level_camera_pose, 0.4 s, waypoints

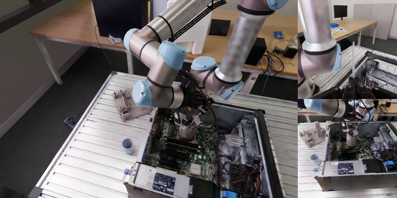R 234 487 441, 83 46 31, 34 0 -94, 4. Camera 725, 0 73 68, 100 0 0
R559622360583546531534500406004

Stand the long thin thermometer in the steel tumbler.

hold
